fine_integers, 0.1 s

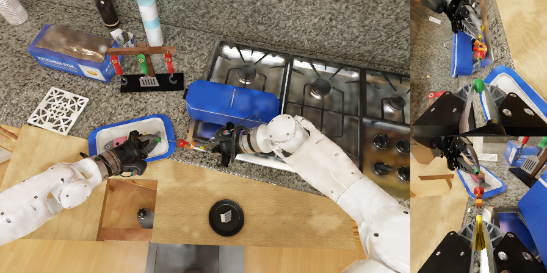R 472 -49 59, 10 74 -67, 99 -13 0, 11. L 484 123 88, 64 -59 -49, -48 20 -86, 18. Camera 174 -56 849, 40 2 -92, 5 -100 0
47201,-4860,5900,-18454,-16296,-8289,1060,48376,12329,8783,-11928,21622,-13642,1843

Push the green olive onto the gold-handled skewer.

47201,-4857,5904,-18461,-16296,-8296,0,48249,11504,8581,-11962,21623,-13660,552
